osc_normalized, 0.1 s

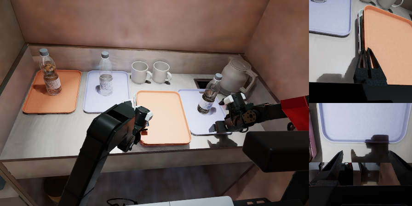R 343 -248 74, 41 1 -91, 3 -100 0, 89. L 434 105 63, 87 -14 -48, 1 -96 29, 1. Camera -123 189 719, 68 -18 -71, -11 -98 14

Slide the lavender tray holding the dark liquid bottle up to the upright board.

[-0.014, -0.002, -0.015, -0.002, 0.011, 0.001, -0.80, 0.000, 0.000, 0.000, 0.000, 0.000, 0.000, 1.00]
